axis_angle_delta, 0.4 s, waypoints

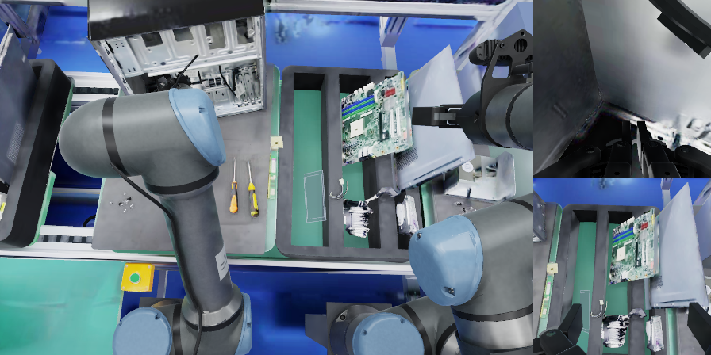R 370 -289 443, 48 2 -87, 3 -100 -1, 88. L 673 316 36, 60 49 -63, 63 -77 0, 7. Camera 63 3 994, 33 0 -94, 2 -100 1

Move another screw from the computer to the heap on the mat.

left position: -14.4 -2.5 1.2; rotation: -0.38 0.72 -0.58 1.7; gripper: 0.0
